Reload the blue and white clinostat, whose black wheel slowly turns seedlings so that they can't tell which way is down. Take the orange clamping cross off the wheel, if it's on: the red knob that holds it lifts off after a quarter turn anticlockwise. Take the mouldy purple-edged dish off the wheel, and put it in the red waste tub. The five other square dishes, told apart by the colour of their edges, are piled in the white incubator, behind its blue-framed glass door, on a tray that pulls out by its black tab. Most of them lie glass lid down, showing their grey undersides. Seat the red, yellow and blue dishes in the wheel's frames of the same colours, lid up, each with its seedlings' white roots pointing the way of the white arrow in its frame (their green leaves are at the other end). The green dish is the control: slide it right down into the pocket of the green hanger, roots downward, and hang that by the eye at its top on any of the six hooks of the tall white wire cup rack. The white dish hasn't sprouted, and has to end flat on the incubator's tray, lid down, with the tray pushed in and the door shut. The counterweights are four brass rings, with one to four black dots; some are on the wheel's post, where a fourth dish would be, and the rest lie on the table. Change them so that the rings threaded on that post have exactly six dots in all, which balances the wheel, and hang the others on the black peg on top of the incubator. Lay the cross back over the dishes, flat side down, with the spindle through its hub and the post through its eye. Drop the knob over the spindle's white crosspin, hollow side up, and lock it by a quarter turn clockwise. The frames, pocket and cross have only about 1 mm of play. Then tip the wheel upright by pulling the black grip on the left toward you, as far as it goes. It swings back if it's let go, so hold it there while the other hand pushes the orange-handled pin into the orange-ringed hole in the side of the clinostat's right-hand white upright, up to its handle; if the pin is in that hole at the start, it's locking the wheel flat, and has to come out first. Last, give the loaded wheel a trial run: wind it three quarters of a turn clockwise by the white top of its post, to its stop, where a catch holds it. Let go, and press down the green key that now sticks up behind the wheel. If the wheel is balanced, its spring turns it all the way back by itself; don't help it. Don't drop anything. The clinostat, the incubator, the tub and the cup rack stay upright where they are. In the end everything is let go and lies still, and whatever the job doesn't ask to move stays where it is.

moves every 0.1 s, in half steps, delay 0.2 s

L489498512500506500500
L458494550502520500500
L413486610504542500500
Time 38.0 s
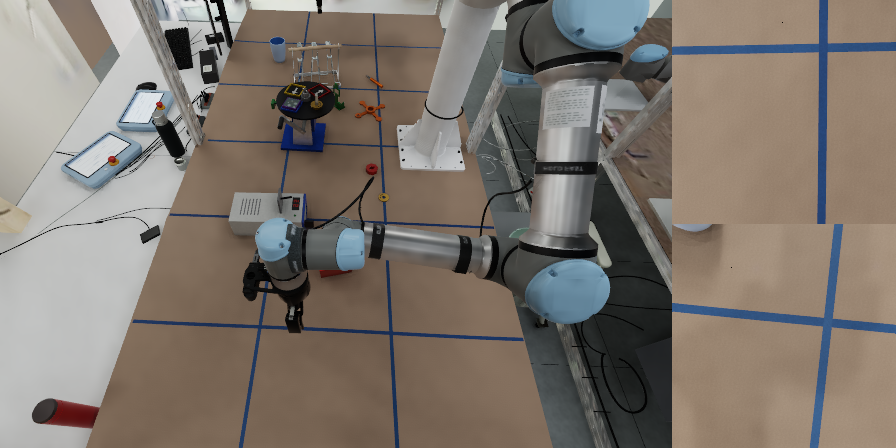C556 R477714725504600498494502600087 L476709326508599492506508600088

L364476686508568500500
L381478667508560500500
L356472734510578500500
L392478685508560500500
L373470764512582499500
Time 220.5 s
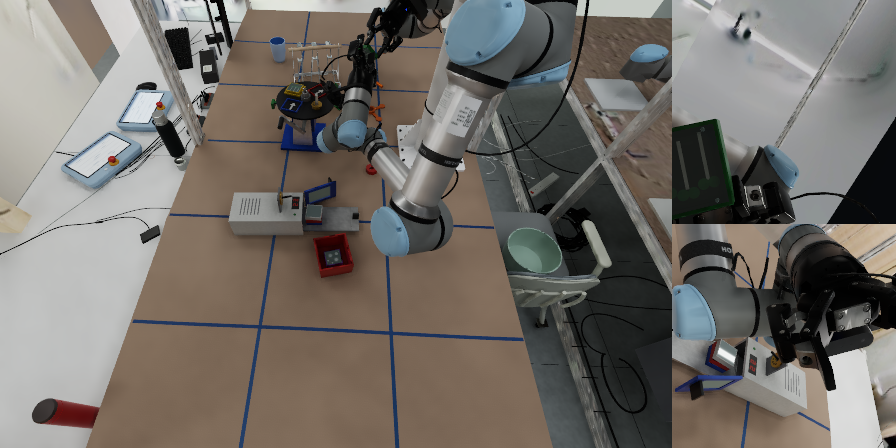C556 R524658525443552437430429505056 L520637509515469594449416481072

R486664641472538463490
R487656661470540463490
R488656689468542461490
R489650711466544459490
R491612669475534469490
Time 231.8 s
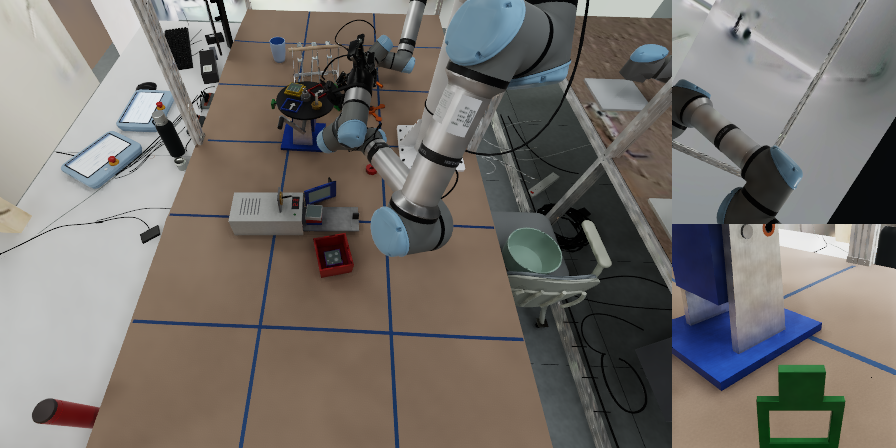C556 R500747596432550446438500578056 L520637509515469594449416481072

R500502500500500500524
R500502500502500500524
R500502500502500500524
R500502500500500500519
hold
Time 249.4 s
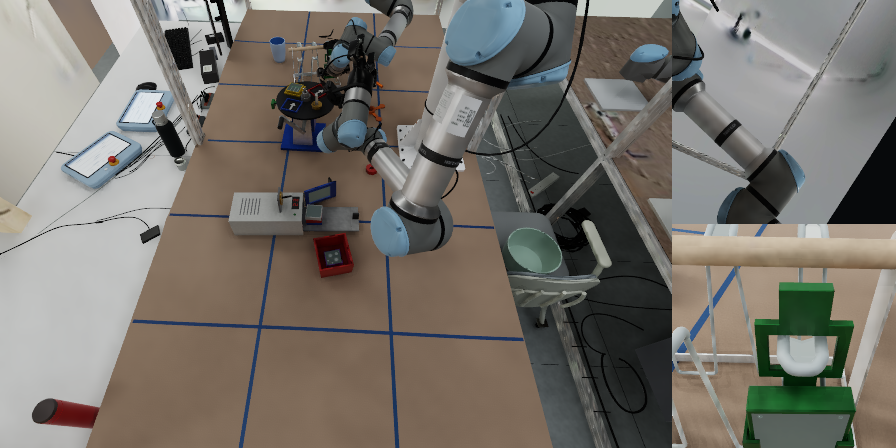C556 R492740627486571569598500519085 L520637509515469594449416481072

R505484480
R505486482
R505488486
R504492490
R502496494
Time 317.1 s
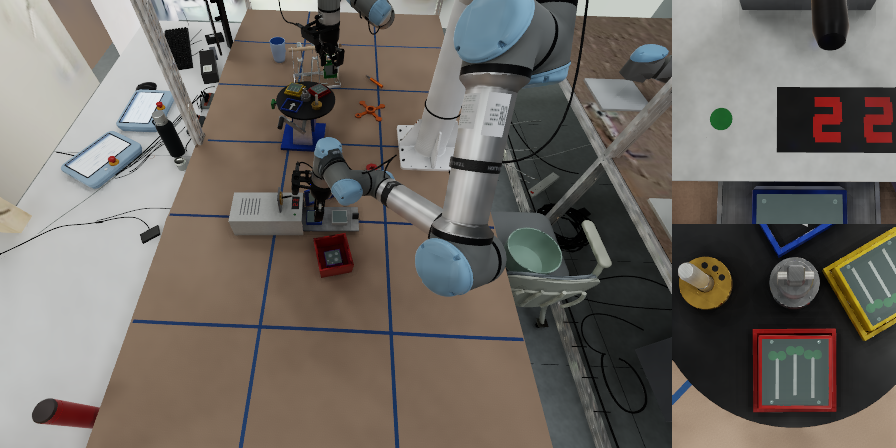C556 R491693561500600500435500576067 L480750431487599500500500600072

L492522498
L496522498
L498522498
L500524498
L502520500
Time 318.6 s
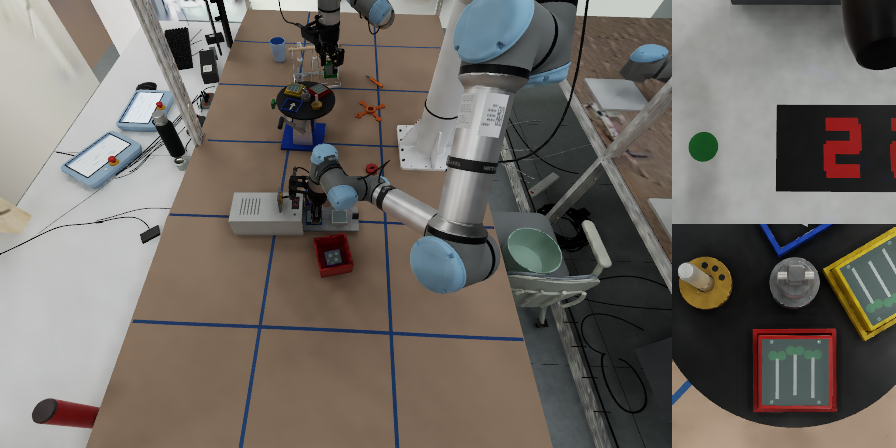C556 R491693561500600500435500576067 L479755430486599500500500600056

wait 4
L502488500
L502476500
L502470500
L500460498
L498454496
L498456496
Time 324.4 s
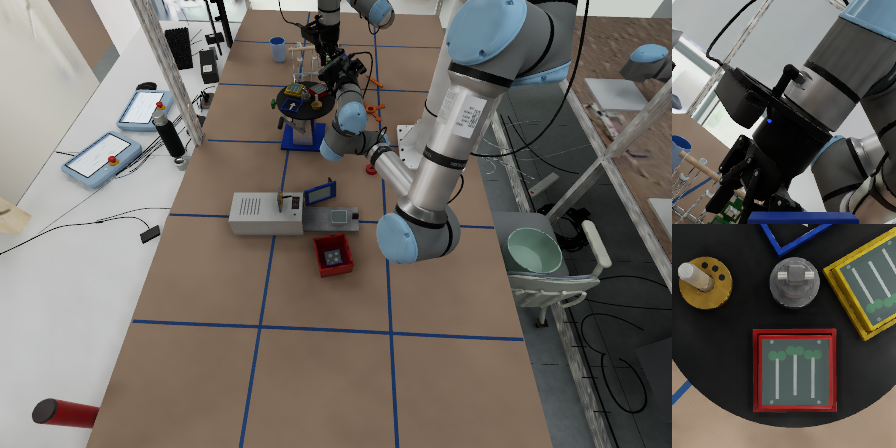C556 R491693561500600500435500576067 L507655519497502600582442503056

L584384500555526516490
L566410495545522512490
L548436494532516509490
L530460497520510505490
L518478499510506502490
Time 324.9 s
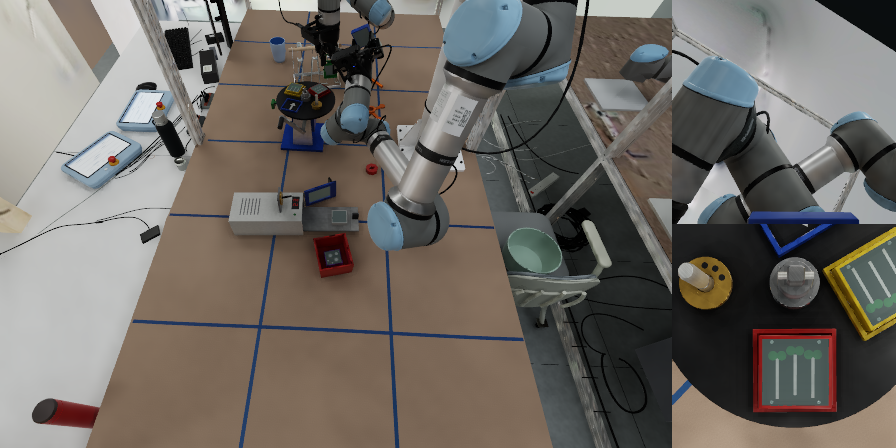C556 R491693561500600500435500576067 L520636520513474596585453476056

L510490500506502500490
L506496502
hold
hold
hold
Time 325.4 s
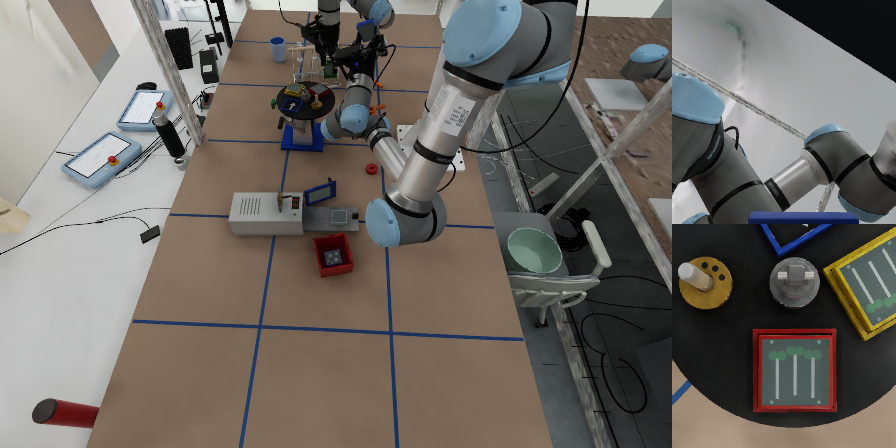C556 R491693561500600500435500576067 L522633520515469594585455472056

hold
R500500498498498500500
R498500492496492502500
R495500484492486506500
R493498474486476511500
R490494462481466515500
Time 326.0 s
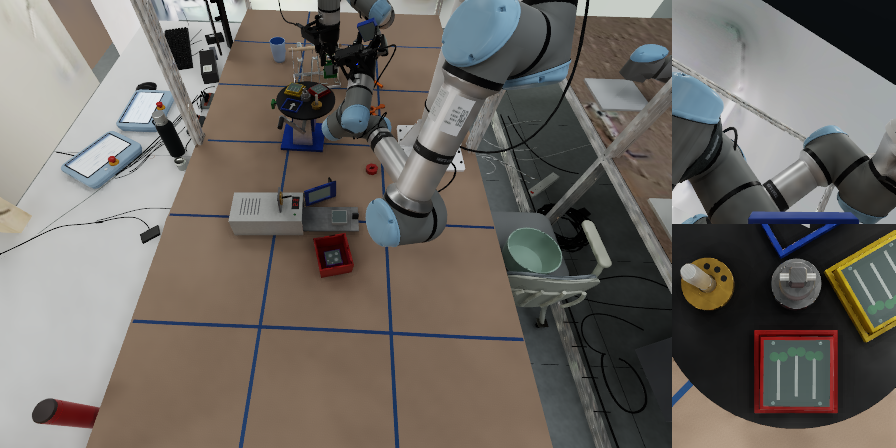C556 R490693561499600499434501575067 L522633520515469594585455472056

R490490452475456521500
R490484442471446527500
R491476434467440533500
R497466426464432538500
R503454422460428544500
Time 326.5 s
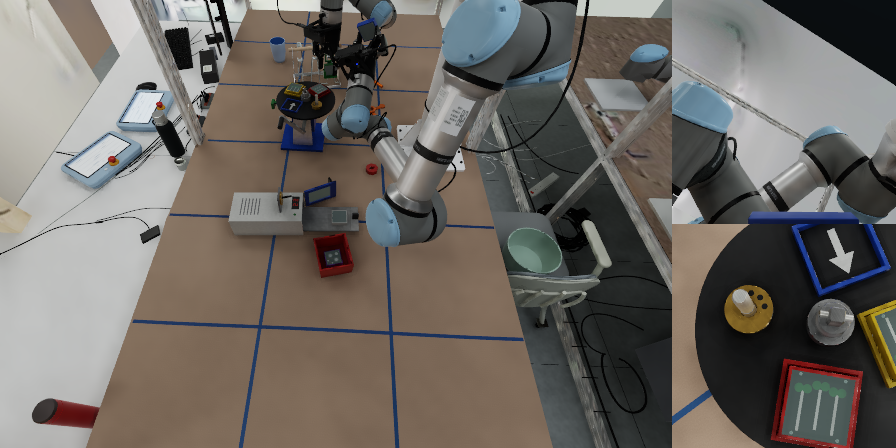C556 R489692554491599486419501559067 L522633520515469594585455472056

R509442420458424550500
R519428421456422554500
R527414423454422560500
R537402428455422564500
R547390436453424568500
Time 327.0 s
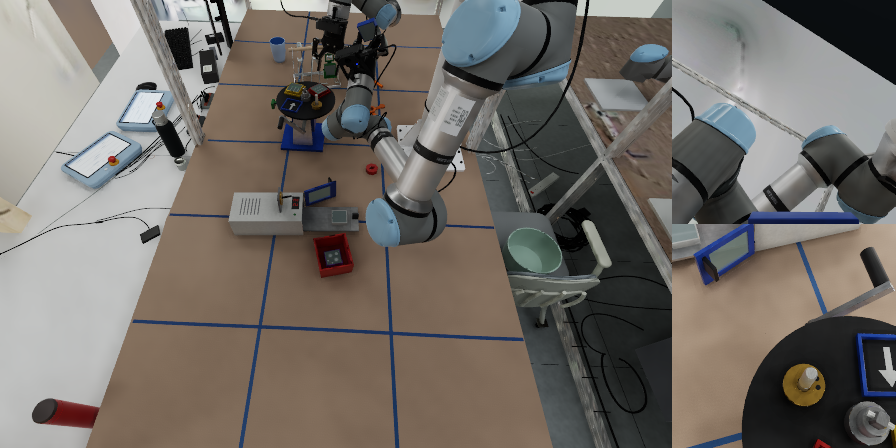C556 R490684542479589459404488525067 L522633520515469594585455472056

R556380446453428570500
R564372457453432572500
R571366469453438572500
R575362481453444572500
R578364493455448570500
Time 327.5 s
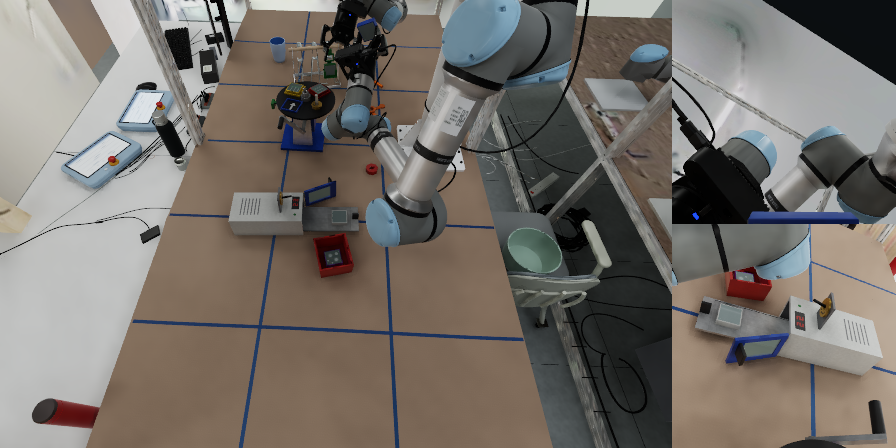C556 R497667533472566430410456495067 L522633520515469594585455472056

R578368505457454568500
R577374513459460564500
R573384519462468558500
R567396523466474551500
R559412524472478543500
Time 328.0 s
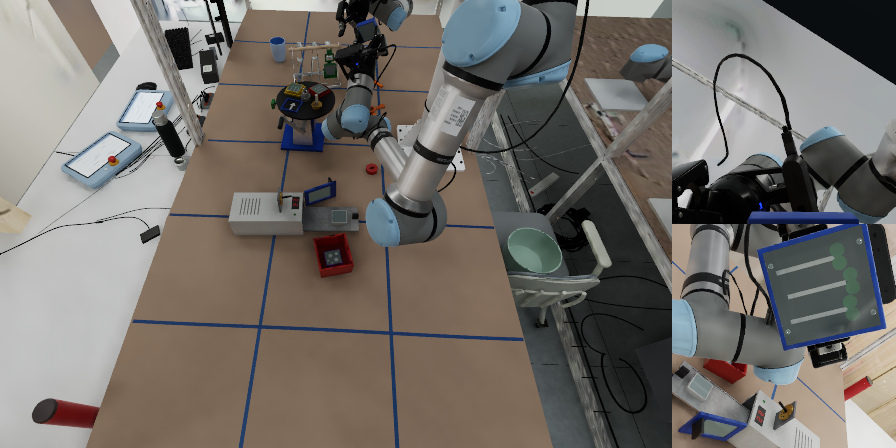C556 R508647533474537411434426488067 L522633520515469594585455472056

R547428522477484533500
R535448517483488525500
R522466511489492514500
R512480507492496508500
R506490504496498504500
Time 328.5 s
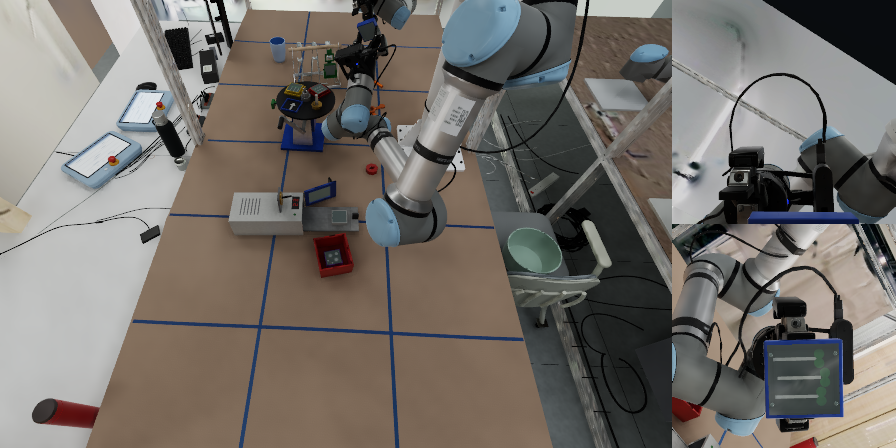C556 R516636536477521405450414493067 L522633520515469594585455472056

R504494502
hold
hold
hold
hold
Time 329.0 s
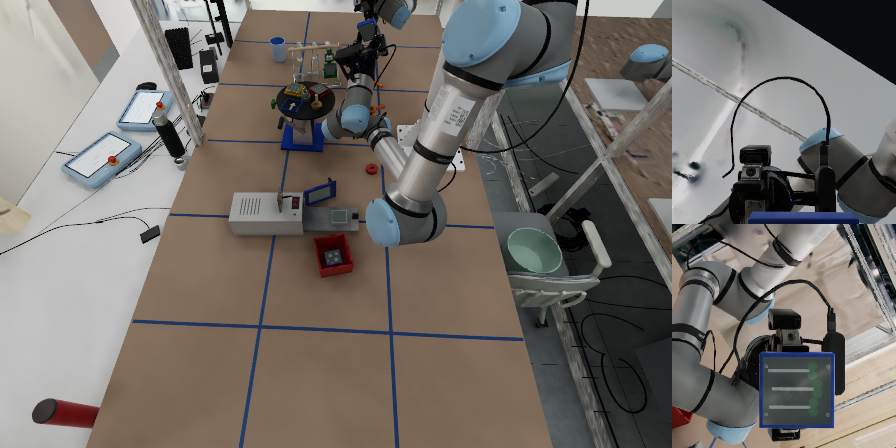C556 R517634536478519404452413494067 L522633520515469594585455472056

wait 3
L500502500492514458490
L500502500486528416490
L500500500479542377490
L500500500476550351490
L498500500473554337490
L498500500473556331490
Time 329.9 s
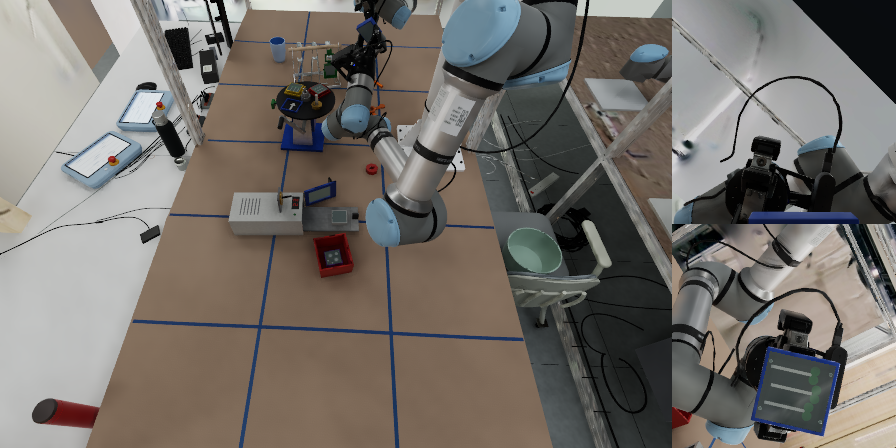C556 R517635536478519404452413494067 L522633520515469594559427466056

L498500500473558327490
L498500500470558323490
L500498500470560319490
L500498500470562315490
L500498500470562311490
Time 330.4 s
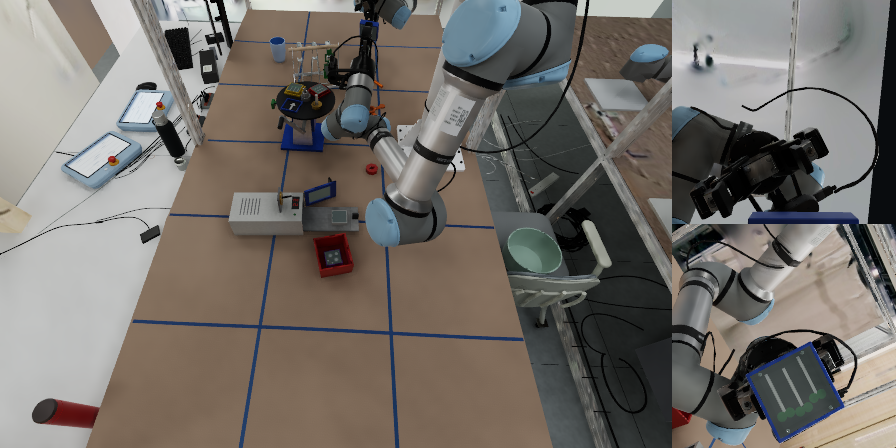C556 R517635536478519404452413494067 L522633520515469594476407474056

L500500500468564307490
L498500500468564303490
L498500500467566299490
L498500500467566295490
L498500500465568291490
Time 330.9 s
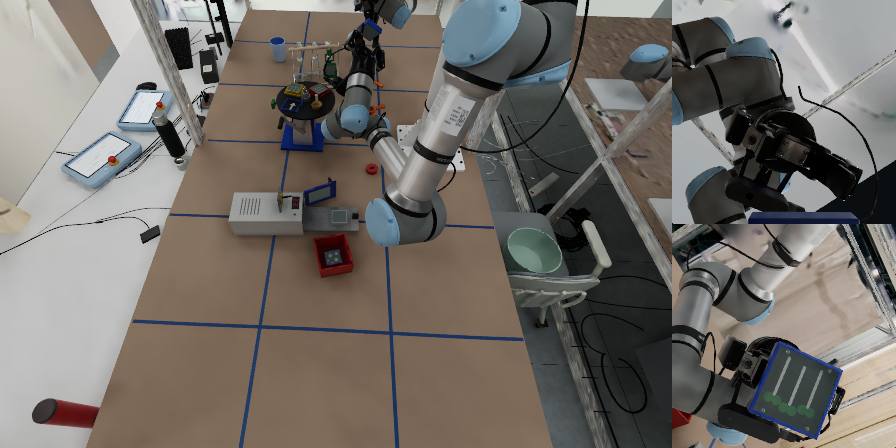C556 R517635536478519404452413494067 L522633520516469594410456501056

L498500500473556331490
L500500500478544369490
L500502500484530409490
L500502500490518444490
L500502500495510470490
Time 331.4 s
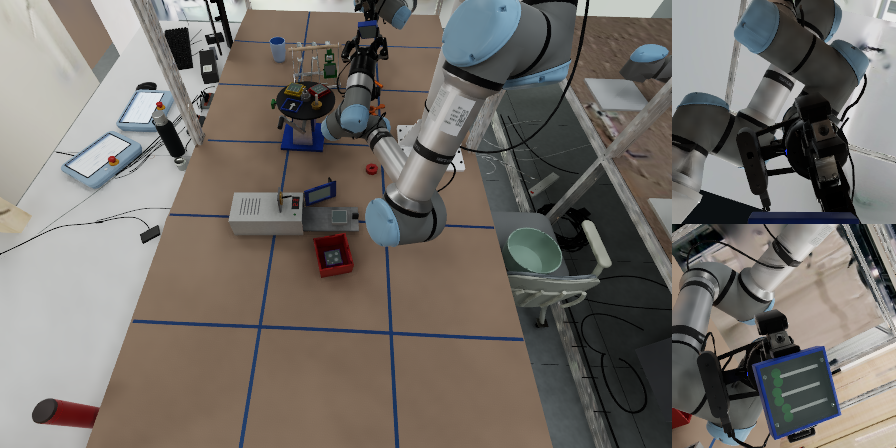C556 R517635536478519404452413494067 L522633520515469594409533526056

L500502500497504486490
L500500498500502494490
hold
hold
hold
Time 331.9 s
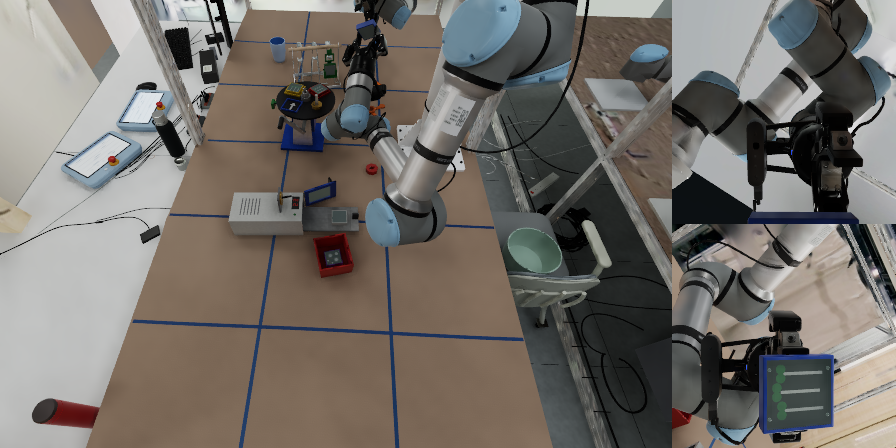C556 R517635536478519404452413494067 L522633520515469594415545528056

hold
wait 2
R504498490506498498504
R507494478512494495500
R511490470518492493500
R512486463522488493500
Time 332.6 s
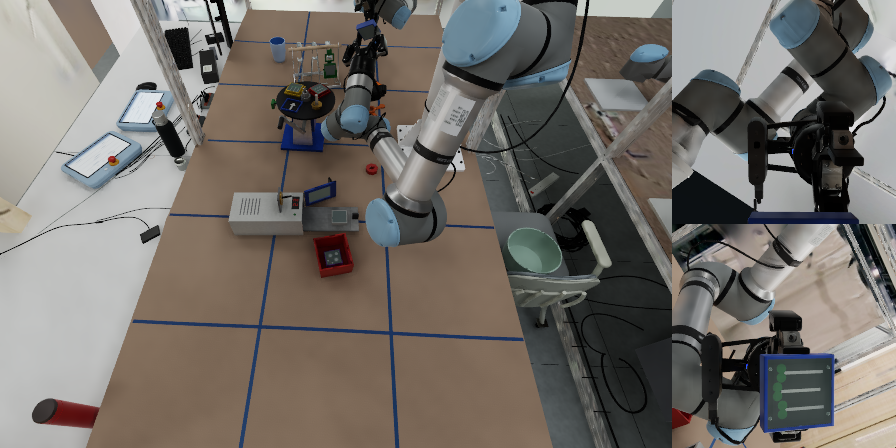C556 R517635535478520405451413492067 L522633520515469594415545529056

R512484461522488493500
R512486463522488493500
R511486470518490493500
R511488472518492493500
R511488474516492493500
